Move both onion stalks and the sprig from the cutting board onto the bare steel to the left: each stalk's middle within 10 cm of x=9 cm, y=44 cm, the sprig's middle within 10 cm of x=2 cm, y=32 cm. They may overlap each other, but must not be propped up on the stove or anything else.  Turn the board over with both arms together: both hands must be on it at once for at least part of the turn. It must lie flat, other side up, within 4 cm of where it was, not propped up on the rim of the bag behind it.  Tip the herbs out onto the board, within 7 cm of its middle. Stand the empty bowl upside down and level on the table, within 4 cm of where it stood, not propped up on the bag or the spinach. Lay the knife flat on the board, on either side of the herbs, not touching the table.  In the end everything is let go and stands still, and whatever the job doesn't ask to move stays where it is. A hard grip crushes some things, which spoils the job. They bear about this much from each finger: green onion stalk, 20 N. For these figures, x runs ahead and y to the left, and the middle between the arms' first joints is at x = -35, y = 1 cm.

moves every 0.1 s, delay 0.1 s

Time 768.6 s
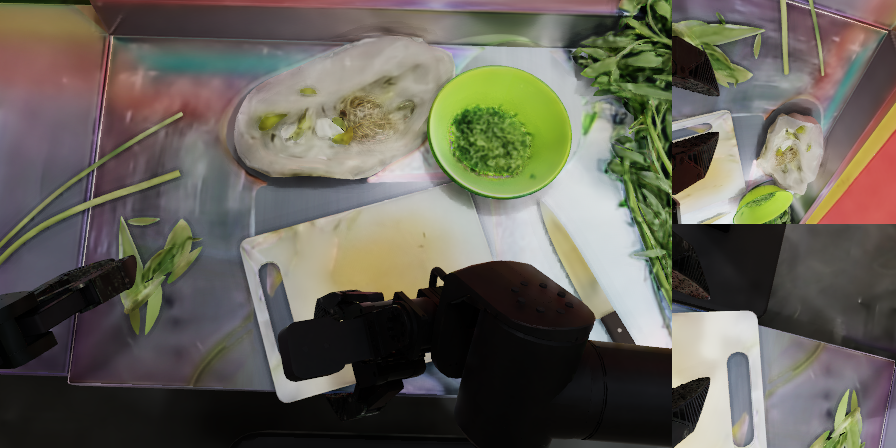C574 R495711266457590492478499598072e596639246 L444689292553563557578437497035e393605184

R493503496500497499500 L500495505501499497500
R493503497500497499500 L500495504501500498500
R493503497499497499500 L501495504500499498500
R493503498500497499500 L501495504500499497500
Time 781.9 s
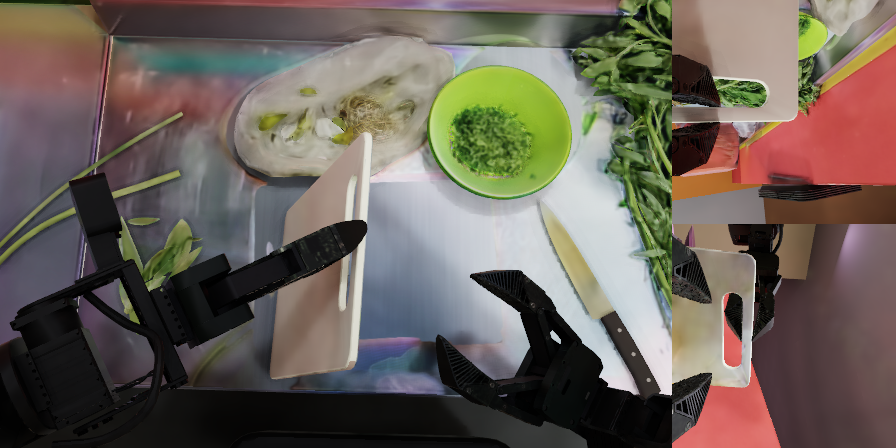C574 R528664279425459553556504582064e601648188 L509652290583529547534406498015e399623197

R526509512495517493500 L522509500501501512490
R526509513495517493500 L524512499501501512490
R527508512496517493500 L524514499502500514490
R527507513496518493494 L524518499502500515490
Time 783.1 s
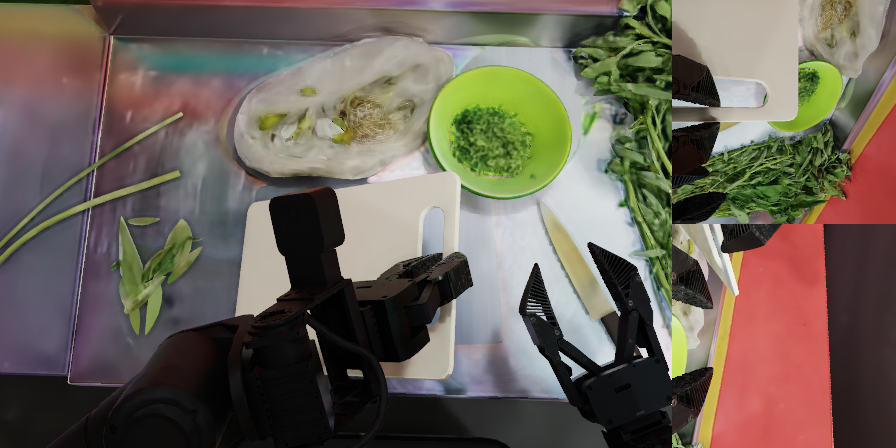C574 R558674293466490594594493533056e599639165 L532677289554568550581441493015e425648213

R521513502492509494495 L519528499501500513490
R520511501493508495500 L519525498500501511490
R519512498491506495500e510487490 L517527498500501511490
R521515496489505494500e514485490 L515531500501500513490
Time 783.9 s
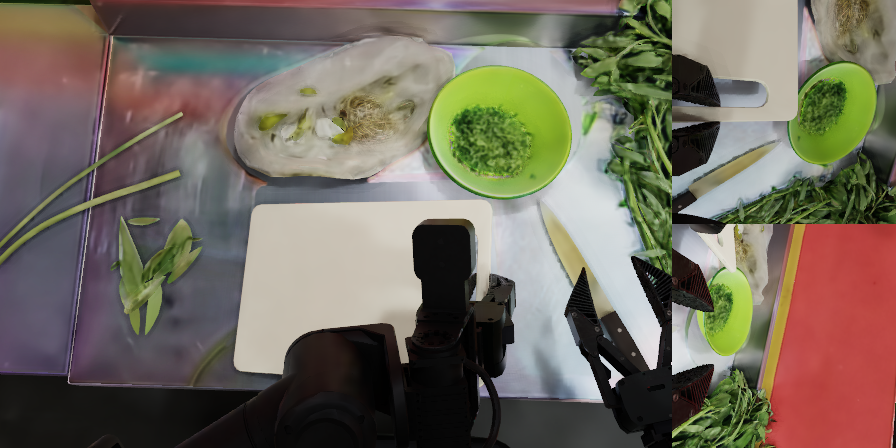C574 R575688290483525595597486521048e605628157 L543702288527581552596473491015e448655219

R514515488488498497500 L506526498500500510490
R516522484483497497500 L506531499501500513490
R517523481482495496495 L505533498501500513490
R516523480482494497495 L504529498500500511490
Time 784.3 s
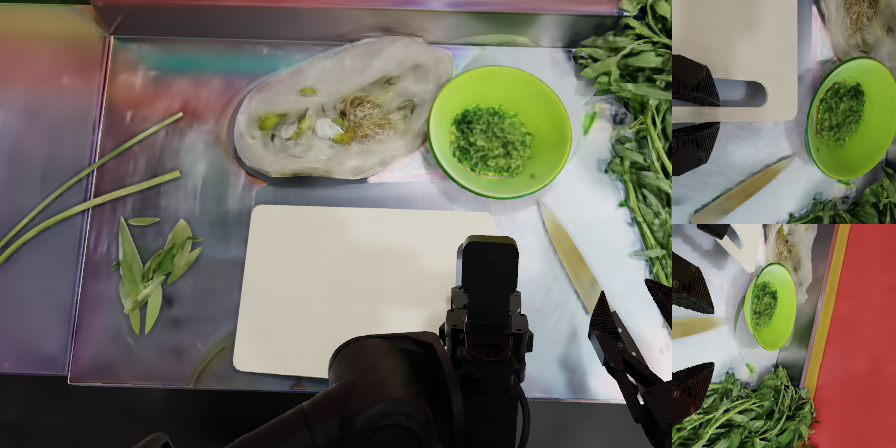C574 R580697285480545587595488528046e611623156 L545712288516583553599487491015e456656220

R515523480482494498495 L502524499500500509490
R513520483484494498500 L501519499501500508490
R509511489490496498500 L500512499501500505490
R507509492492497498500 L499506499500500503490e501498509
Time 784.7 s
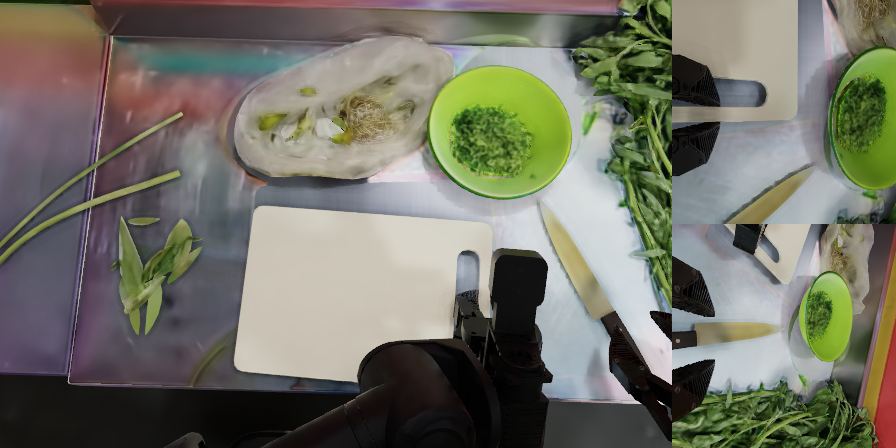C574 R586705278476563574593493536042e619618158 L546720288508584554600496491015e462656222

R506511490492497499500 L499503500e499498510
R506509492493497499500 L498503501
R505508493494497500500 L498503500501500503490
R504506495495498500500 L498503500
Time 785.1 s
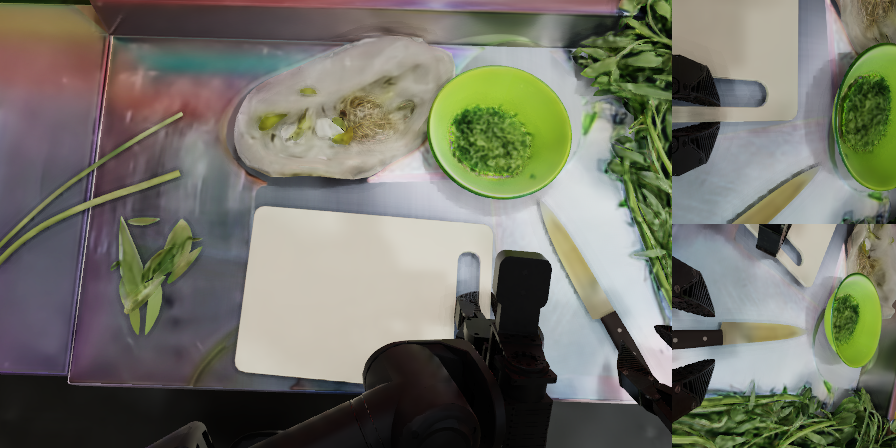C574 R588709273473572565591497541041e623616161 L546721288507584554600498491015e462655224

R504504497497499499500
R502503498497499500500
R501504497496499500500 Le497498507
R503504497496499499500 Le497498508
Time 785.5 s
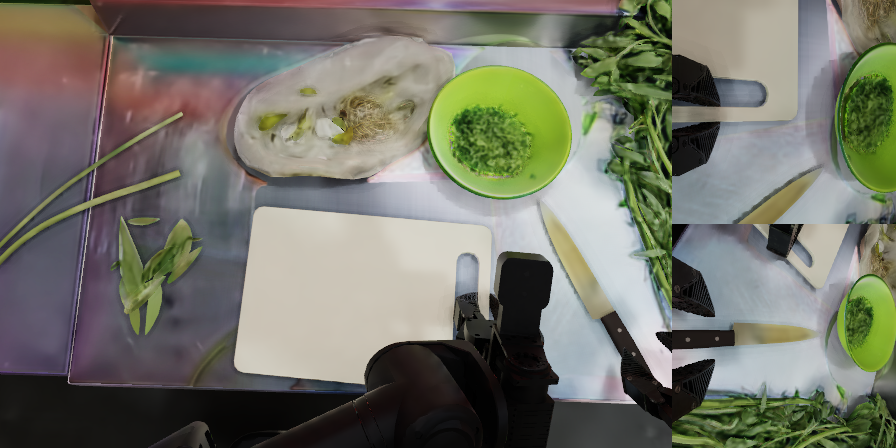C574 R589711272473575561591499542041e624616162 L546721287506584554600498491015e462655224

R502504497497498500500 L498500501
R501503498
R501502499
hold
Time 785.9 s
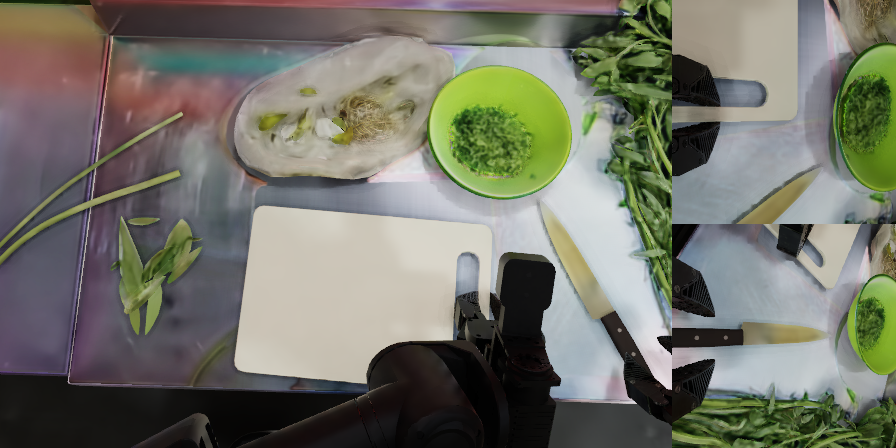C574 R590713271472576558590500543041e625616163 L546721288506584554600499491015e462655225

hold
hold
hold
hold
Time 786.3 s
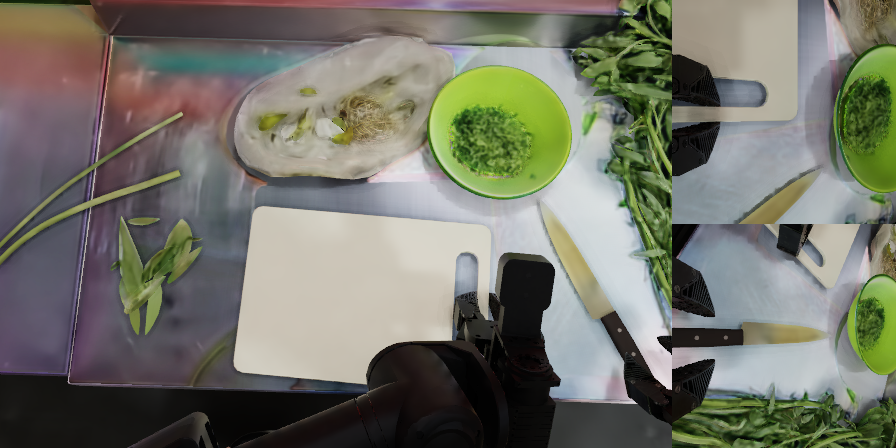C574 R590712271472576558590500543041e625616163 L546721288506584554600499491015e462655226

L500500500500500500514
L500500500500500500510
L500500500500500500508
hold
hold
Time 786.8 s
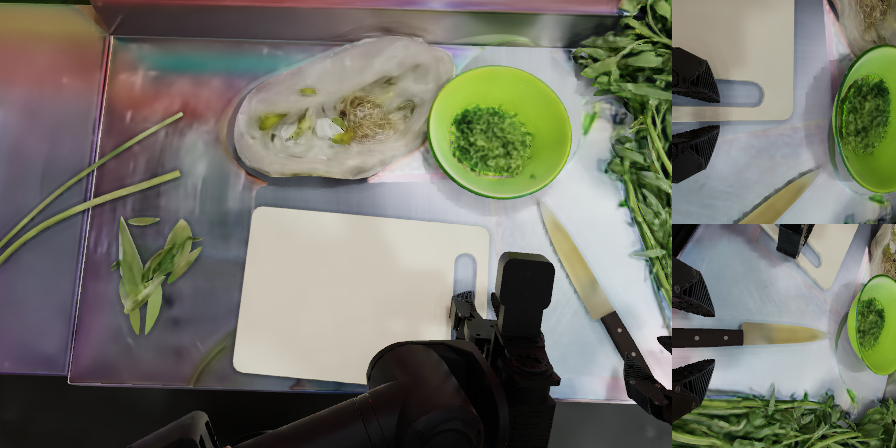C574 R590713271472576558590500543041e625616163 L546721288505584554600499491023e462655226

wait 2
L500490494
L500480488
L494472490500502499500
L487469495
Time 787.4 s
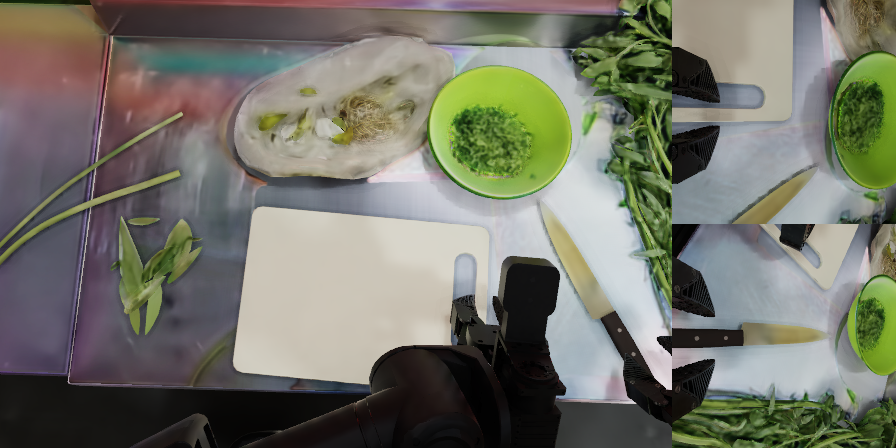C574 R590713271472576558590500543041e625616163 L544715284506584554599499490023e459655225

L485472501501501500500
L482477508502503499509
L475480514502504499509
L471480518502503500507
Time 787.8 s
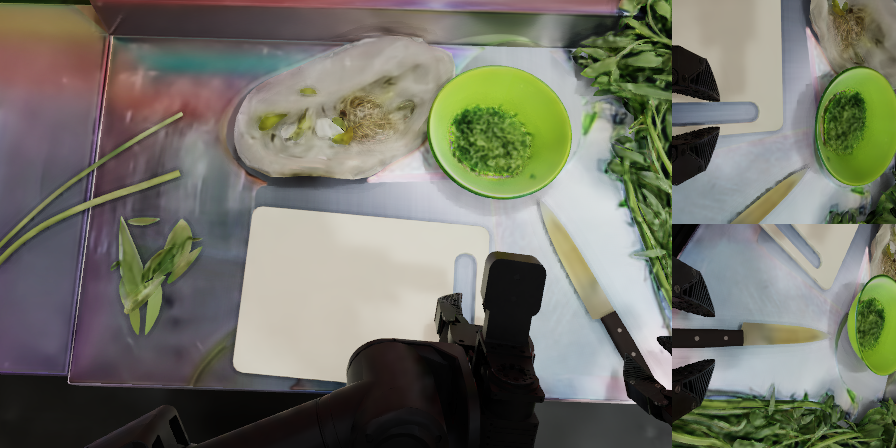C574 R590713271472576558590500543041e625616164 L536705286509583555599499486029e451654226

R498505504499500500500 L473479518502503500508e478495503
R495511508 L472479518502503500506e478494502
R495512512 L473481517501502499505
R496510511 L475482516502503499507
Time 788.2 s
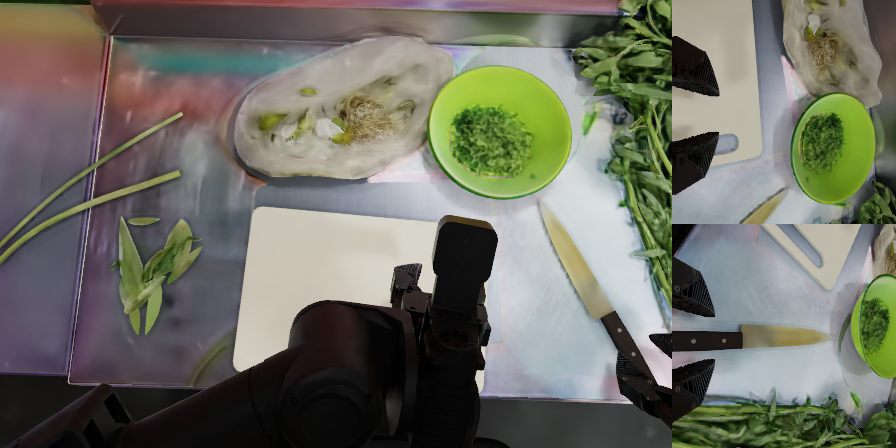C574 R588716273471577557590501543041e625619166 L526698292511583555598499481036e441651229

R498509510 L478483515502503500506
R498508508 L481486512501502500505
R498506507 L485488511e490496500
R498504506 L488491509502501500500e493497499
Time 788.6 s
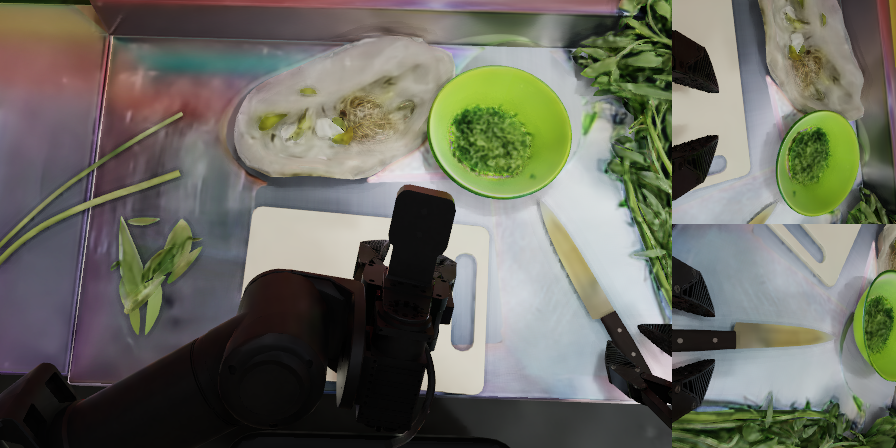C574 R587719276471577557590501544041e624622169 L519692298514582556598499478042e434648231

R500503504 L492494505
R501503503 L493496504
R500502502 L494495504
R500501502 L494495504500501500500
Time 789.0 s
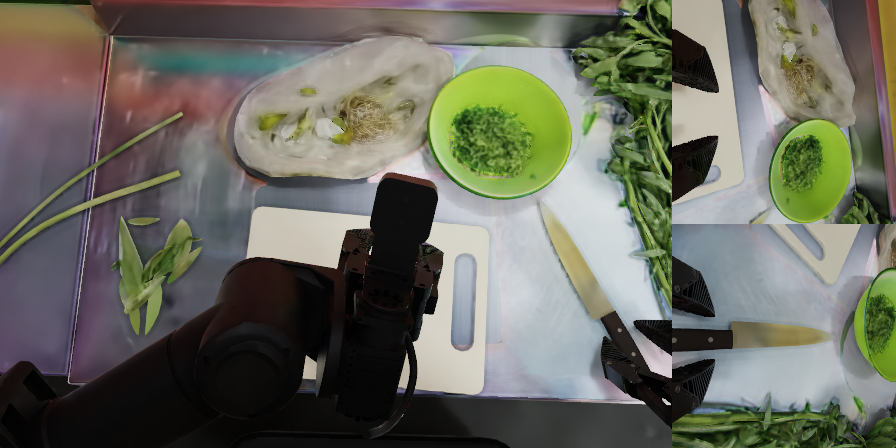C574 R586720277472577557590501544041e624624170 L516691299514581557597499477042e432647231

R500501502 L494495504
R500502502 L494494505501501500500
R500502502 L495495505
R501501502500501499460 L497497503
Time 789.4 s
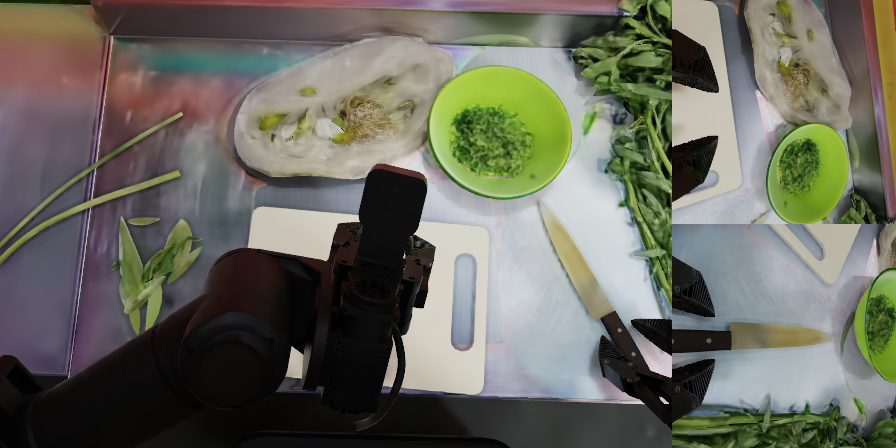C574 R586721277472577557590501544041e624624171 L514689300515581557597499476042e430646232

R501500502500501499460 L499498501
R500499501500500500468
R500499501500500500479
R500499501501500500479
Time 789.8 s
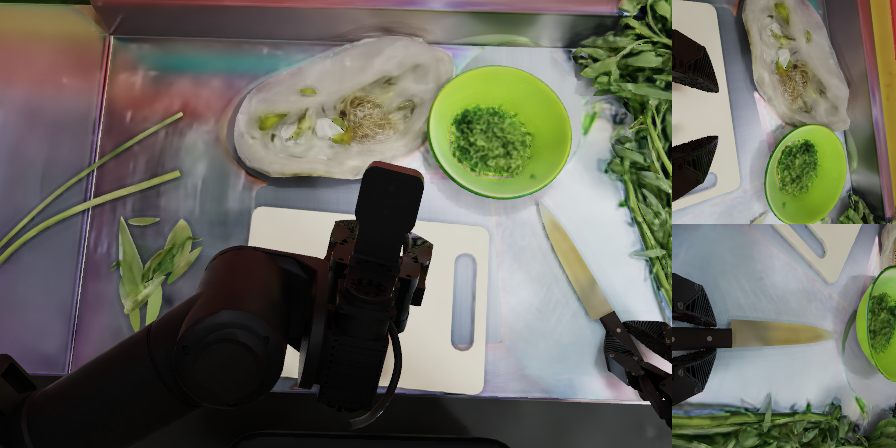C574 R586721277472577557590500543022e624625171 L514689300515581557597499476042e429646232

R500499501501500500479
hold
hold
hold
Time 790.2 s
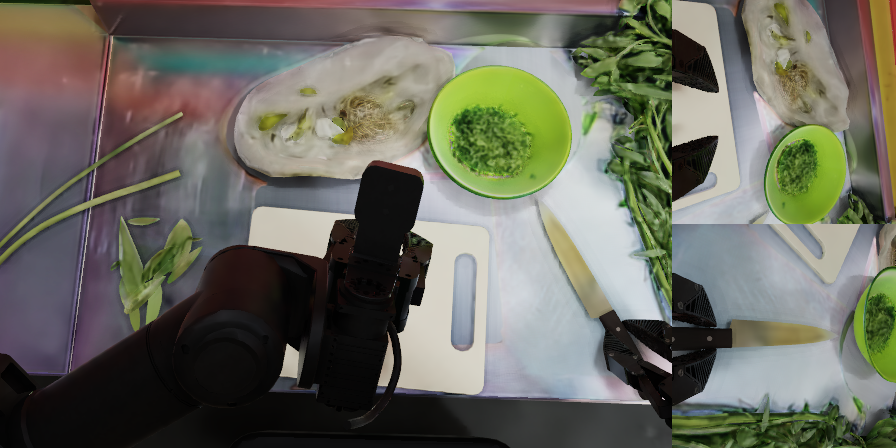C574 R586721277472577558590500543022e624624170 L513689301515581557597499476042e428645233

hold
R502488499 L492495505500502500505
R504476498 L484489509501503500505
R499467499 L477484515502502500507
R495465499500501500490 L478485513502502500505
R491463500 L477484514502502500500
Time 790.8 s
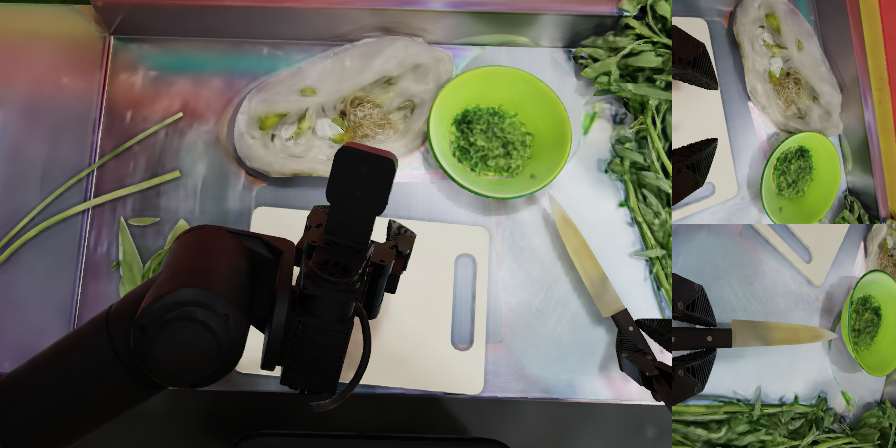C574 R586710277473577558591500542022e625621168 L506684305518580557596499472048e422641234

R479477500500502500490 L479485512501502500506
R467491499500504500490 L478485514502502500505
R458496498500505502490 L479485513502503500500
R469495501501503502490 L485490509
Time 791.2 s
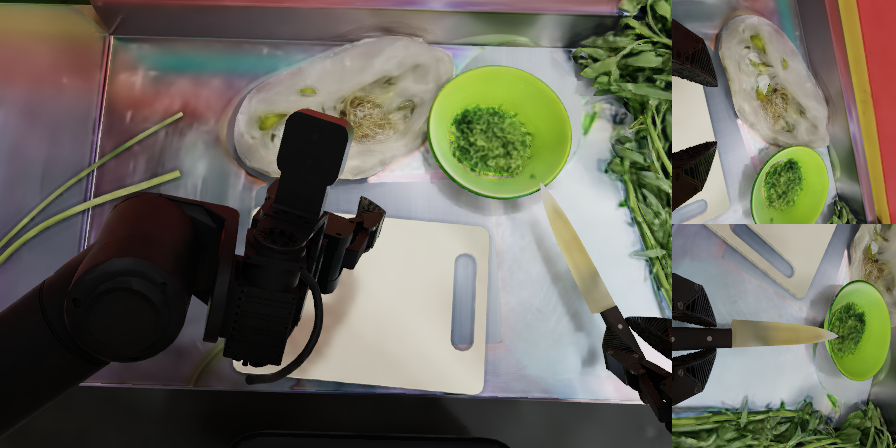C574 R577705276478578559593499537022e622623167 L498679309521580557595499468053e415635235

R469496501501503502490 L485489510
R466498500501504501490 L484488509500502500500
R457497499500504502490 L478485514502502500500
R469497500500503501490e476519500 L484490510
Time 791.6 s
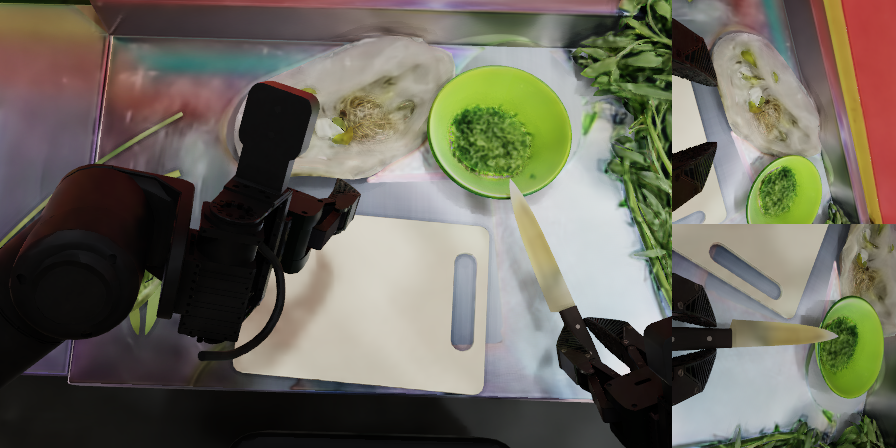C574 R565705276481578560595499531022e614631167 L492674313523579557594499465053e410629236

R469496502501503502490 L484491509501501501508
R465498501501505501490 L483489509500503500508
R458498499501505502490 L477486514501502500506
R468497500501503502490 L483490510
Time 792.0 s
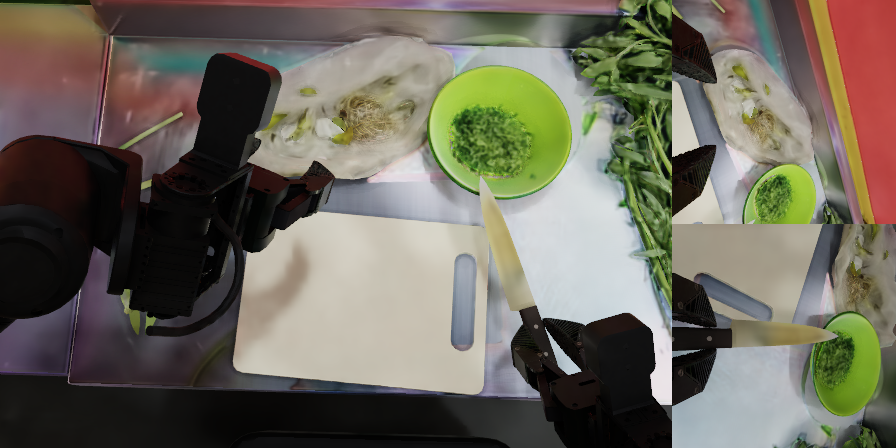C574 R553704277485577562597499525022e603638168 L486669317525578557592499462060e405624236

R470502499500503501490 L484490509501501500505
R467505499500505500490 L482488510501503500505
R459506498499504502490 L476485514
R471503499500502502490 L484490510501500501500
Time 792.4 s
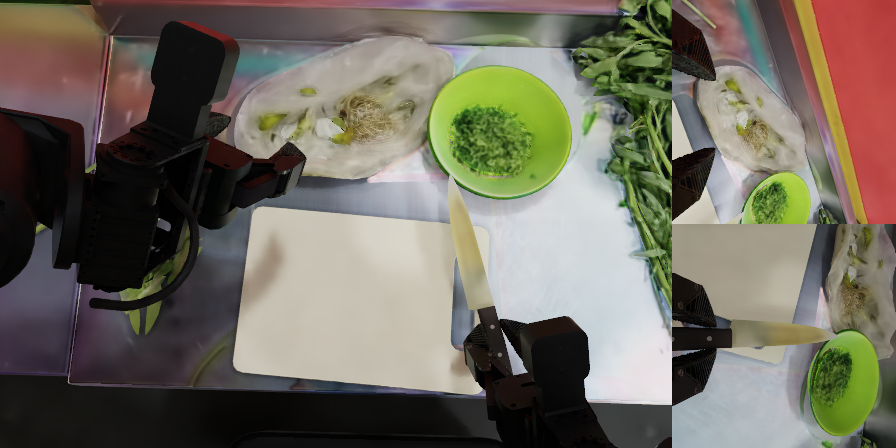C574 R541706276489577562598499519022e593643169 L479665321526578557591499459064e401619236

R482510501500502501490 L487492508501501500500
R488517500e501504508 L487492507
R487518499e504504509 L483491510501501500500
R491515500501500500490 L488493507
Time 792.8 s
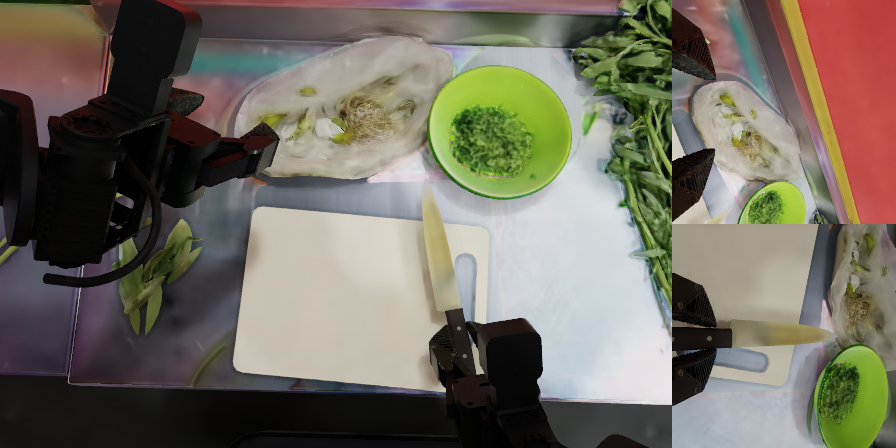C574 R535712276489577562599500516022e589645171 L475662323528577557590499457065e399615236

R493512500 L489494506
R494510498 L492495505501500501500
R494507500e504503508 L494497504
R495506501e507503510 L495498503501501500505
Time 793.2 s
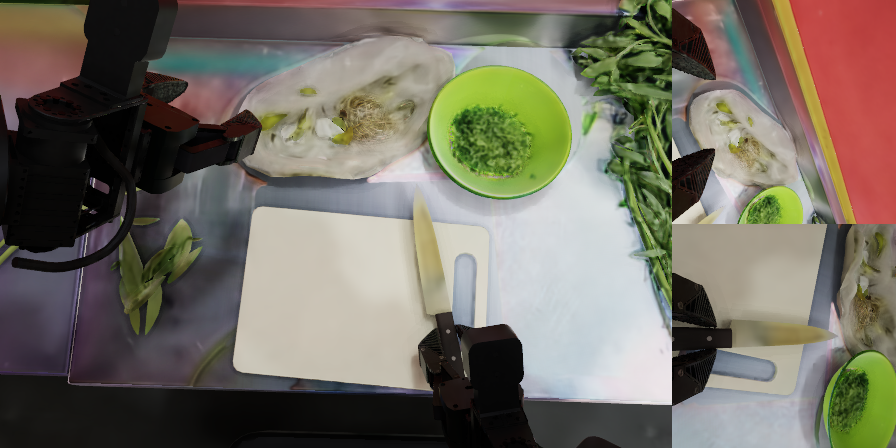C574 R533716276490577563599500515022e590646172 L472660325528577558590500456065e398613235

R498506501 L495498503500501500505
R499507500 L495498503
R499507500 L496498503
R499504500500500500517 L498499501
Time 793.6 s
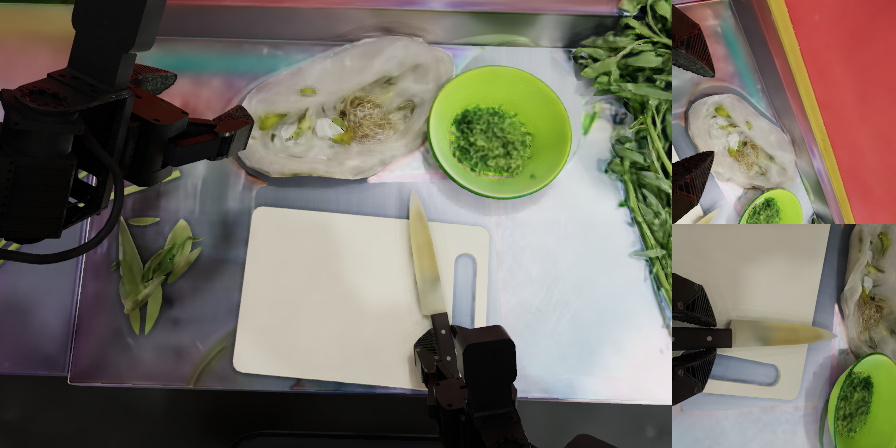C574 R532719276490577563599500516022e591646174 L470659326529577557589500455069e397612235

R499500500500500500517e504501505
R498499500500500500515e504501505
R499500500500500500507
hold
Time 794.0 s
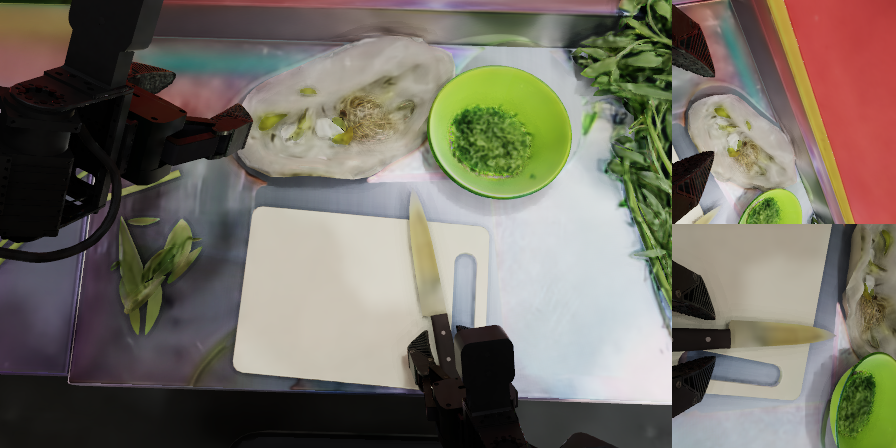C574 R533719276491577563599500515037e592646175 L470658326529577557589500455069e397611235

hold
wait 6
R501485497501496497500
R502471493501492494500
R504468499502488491500
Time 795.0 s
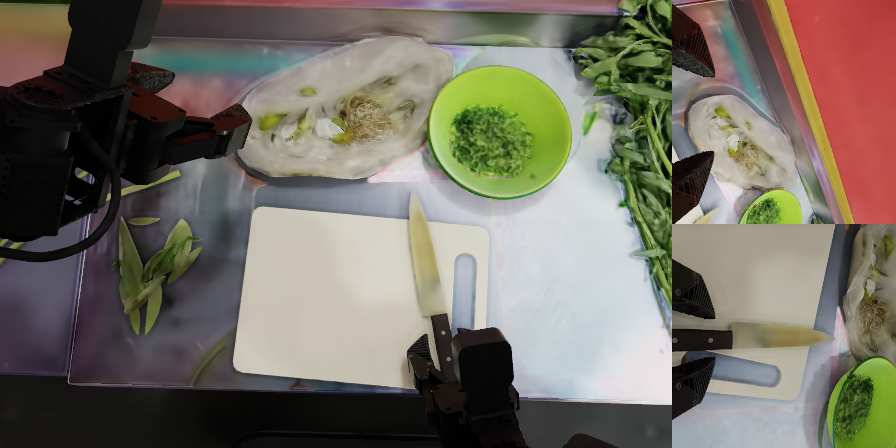C574 R533714274490578562598496520038e594647177 L470658326528577557589500455069e397611235

R507472505503486489500
R509479514504486488500
R509486518504486489500
R509492522504485489500
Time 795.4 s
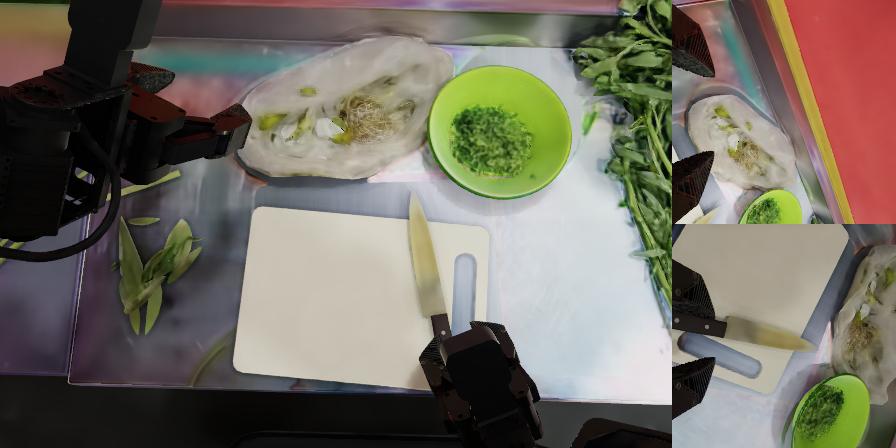C574 R536706277490578562590480539038e600647185 L470658326528577557589500455069e397611235

R510495524504485488500
R511496525504485488500
R512496525504486488500
R513497526504486487500
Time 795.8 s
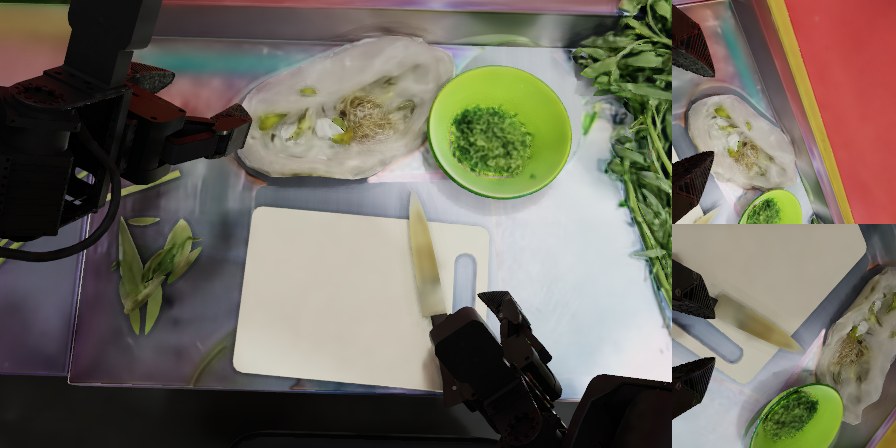C574 R539706284490578562575465557038e607647200 L470658326528577557589500455069e397611235

R512497526504485487500
R513496526505485487500
R513496526505486487500
R513497525504486487495
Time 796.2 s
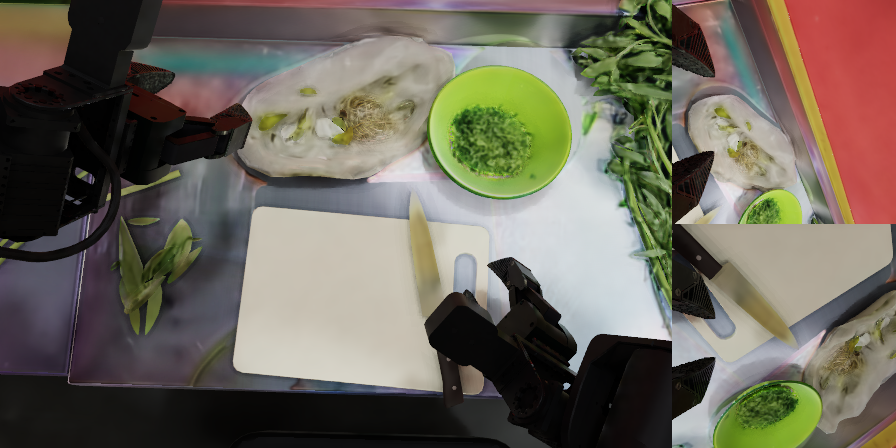C574 R544706292490578562554452569038e614641217 L470658326528577557589500455069e397611235

R513496526504486488495e516473547
R514495527504485488495e515470546
R515494529505485487500
R513495527505486487500
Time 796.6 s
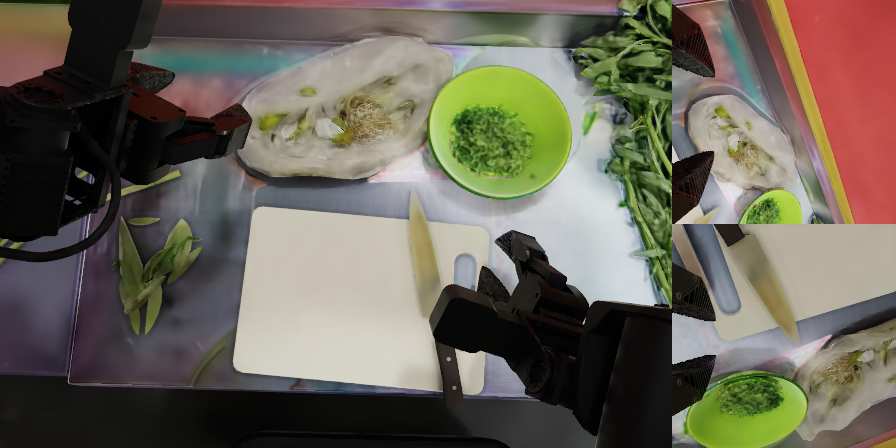C574 R548706300489578562529443577033e620632232 L470658326528577557589500455069e397611235

R511496525504486488500
R508495518503492492500
R509495517503493493500
R506498514502492493500e501479520
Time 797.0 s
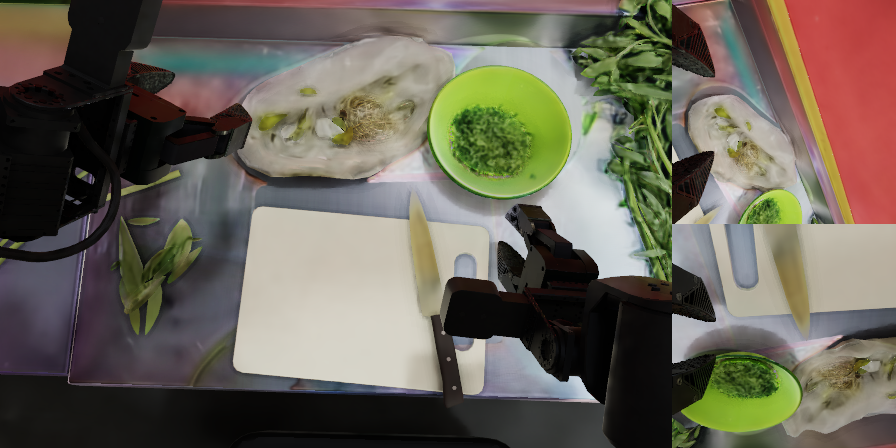C574 R551706306490578562510439578032e622623243 L470658326528577557589500455069e397611235

R508497515503492493500
R505495514503494495500
R505497511502496496500
R504497509501496496500
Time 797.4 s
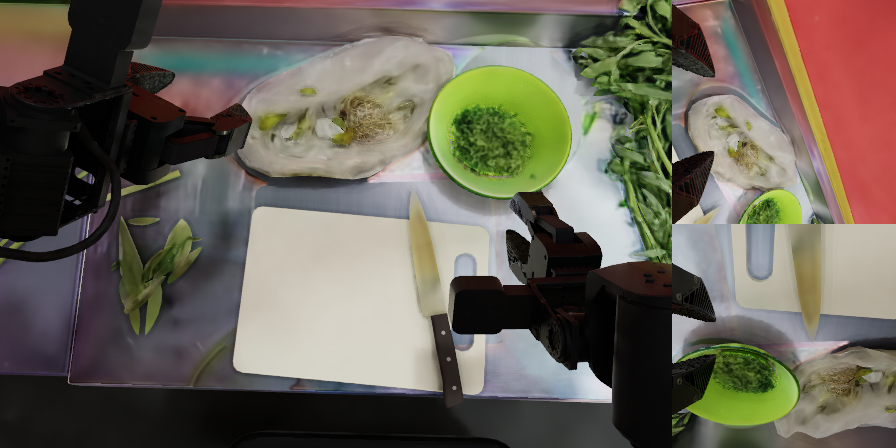C574 R554705310490577563498437577032e623617248 L470658326528577557589500455069e397611235

R503498509501495496500
R502497510502495496500
R503497509502495496500
R500498506501497498500
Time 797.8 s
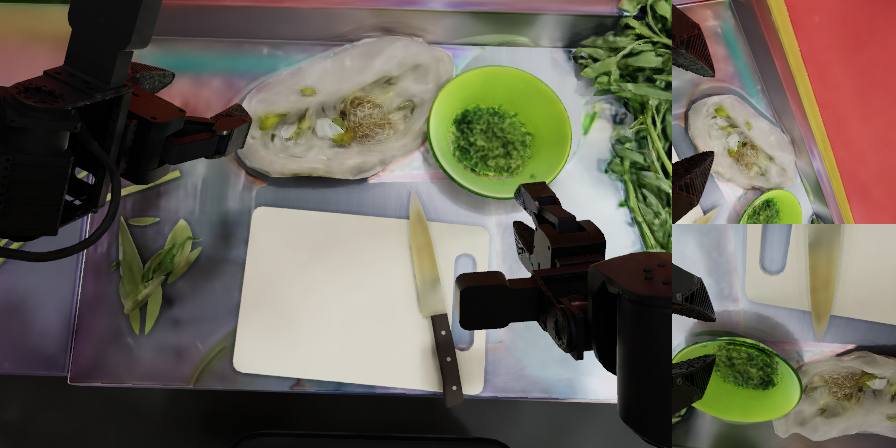C574 R555705313491577563489436576032e623614251 L470658326528577557589500455069e397611235

R500498503
R499498501
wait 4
R499506506
R499512510
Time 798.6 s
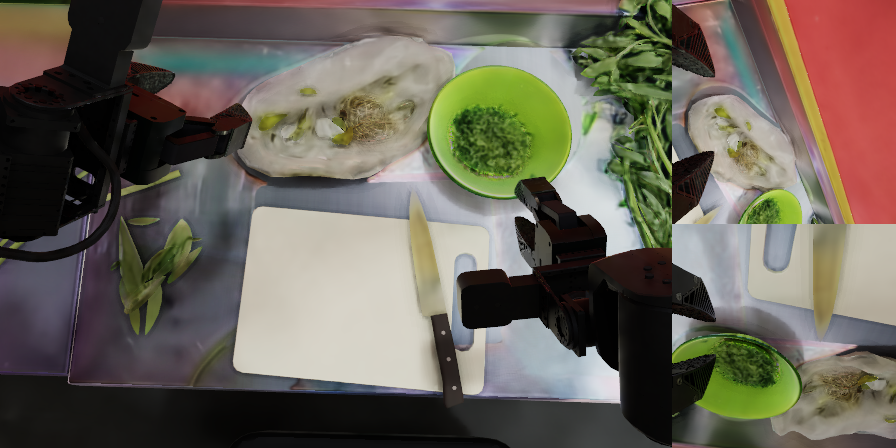C574 R555705314490577563489436576032e622613252 L470658326528577557589500455069e397611235

R499513510
R499511507
R499509506
R499508504
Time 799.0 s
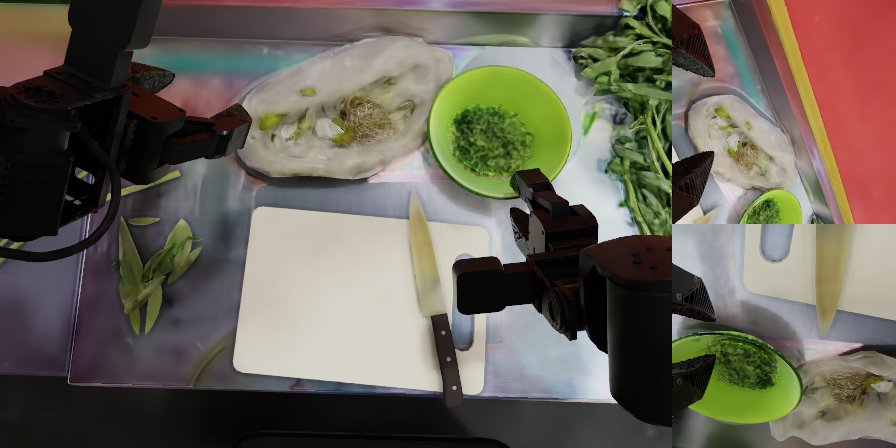C574 R555710318491577563489436576032e621614253 L470658326528577557589500455069e397611235

R499507503
R498507504
R499506503
R499505502
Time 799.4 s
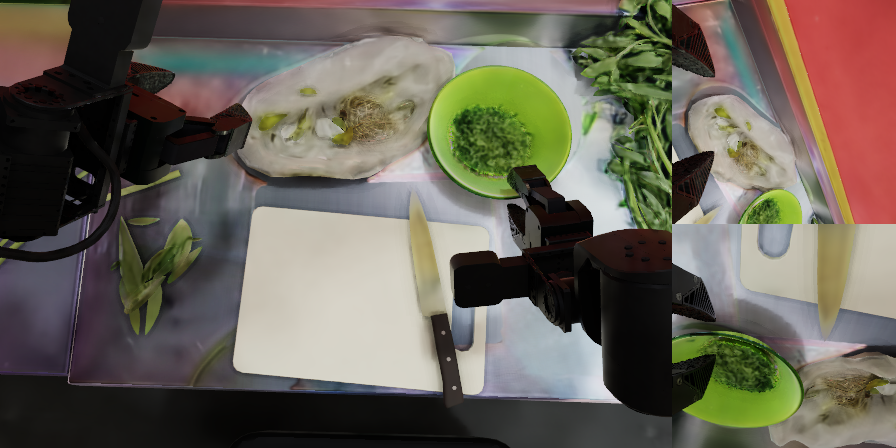C574 R555712320491577563489436576032e619615254 L470658326528577557589500455069e397611235

R499505502
R499504501500500500468
R499502500500500500468
R499501500500500500477
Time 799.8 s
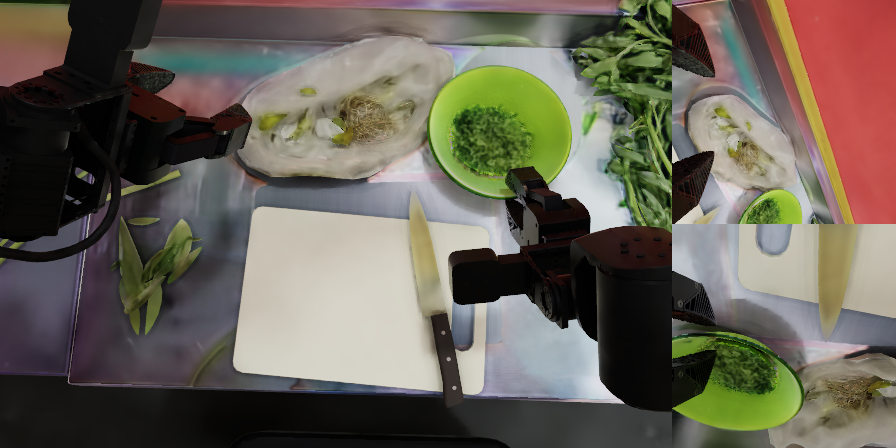C574 R555713320491577563489436576006e619615254 L470658326528577557589500455069e397611235

R500500500501500500495
R500501500
hold
hold
